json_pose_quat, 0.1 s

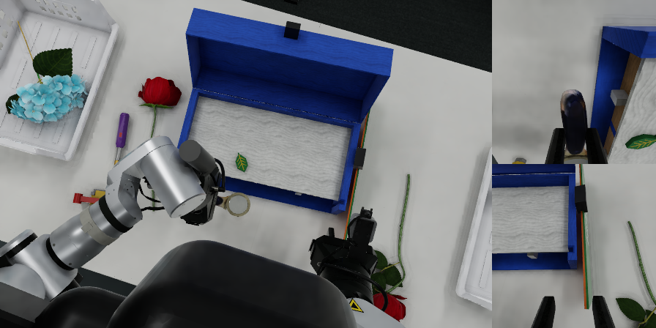R 260 -179 136, 67 6 -74, 9 -100 0, 38. L 258 102 107, 2 -17 -98, 100 9 0, 21. Camera 168 -9 1071, 19 6 -98, 30 -95 0
{"right": {"position": [0.260, -0.179, 0.136], "rotation": [0.017, -0.933, -0.041, -0.357], "gripper": 0.038}, "left": {"position": [0.258, 0.102, 0.107], "rotation": [0.065, 0.671, 0.736, -0.057], "gripper": 0.021}}

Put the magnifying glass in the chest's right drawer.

{"right": {"position": [0.262, -0.175, 0.133]}, "left": {"gripper": 0.000}}
